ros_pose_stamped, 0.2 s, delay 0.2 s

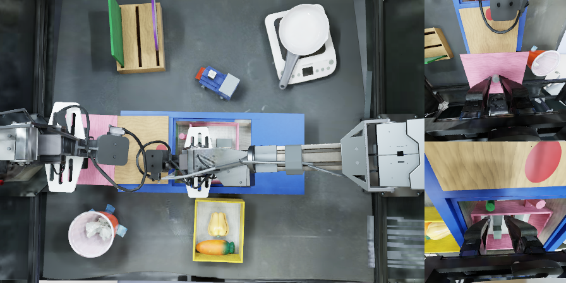R -19 14 41, -1 0 -100, 100 -1 -1, 31. L 7 245 193, 0 -3 -100, -100 4 0, 15. Camera -17 -1 848, 6 -1 -100, 0 -100 1
right_pose: {position: {x: -0.0188, y: 0.0142, z: 0.0413}, orientation: {x: -0.710, y: -0.704, z: 0.002, w: 0.004}}
right_gripper: {position: 0.0309}
left_pose: {position: {x: 0.0073, y: 0.2448, z: 0.1930}, orientation: {x: 0.694, y: -0.720, z: 0.010, w: 0.008}}
left_gripper: {position: 0.0154}

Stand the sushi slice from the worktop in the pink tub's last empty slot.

right_pose: {position: {x: -0.0174, y: 0.0059, z: 0.0951}, orientation: {x: -0.713, y: -0.701, z: 0.004, w: 0.005}}
right_gripper: {position: 0.0306}
left_pose: {position: {x: 0.0081, y: 0.2456, z: 0.1870}, orientation: {x: 0.698, y: -0.717, z: 0.000, w: 0.000}}
left_gripper: {position: 0.0000}
